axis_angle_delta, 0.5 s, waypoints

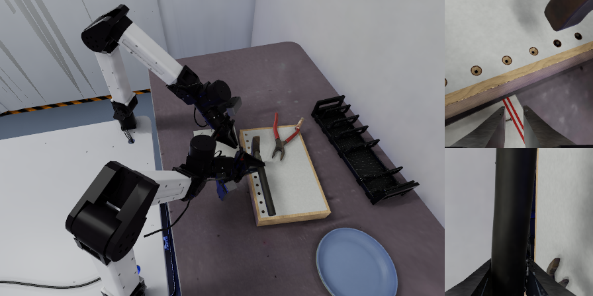R 393 -62 130, 97 -8 -21, -20 8 -98, 21. L 352 62 78, 46 -55 -70, -53 -80 28, 12. Camera 209 -374 719, 13 55 -82, 97 -23 0

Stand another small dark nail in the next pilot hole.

right position: 0.1 -0.1 0.4; rotation: 0.51 -0.45 -0.73 1.2; gripper: 0.0
left position: -1.2 3.1 -0.4; rotation: 0.20 0.77 0.61 24.4; gripper: 1.2
